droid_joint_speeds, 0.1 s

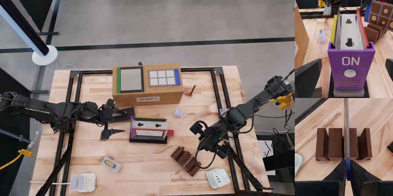R joints 31 59 45 -42 -6 -10, -156 -237 151, -38 42 -83, 73 68 1, 3. L joints -7 57 32 -1 -2 -1, -33 122 199, -7 -90 -43, -100 8 0, 79. Camera -291 9 1034, 41 -1 -91, -3 -100 -1

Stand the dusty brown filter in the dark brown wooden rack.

[-0.01, 0.01, -0.16, 0.17, 0.00, -0.01, 1.00, 0.00, 0.00, 0.00, 0.00, 0.00, 0.00, 0.01]
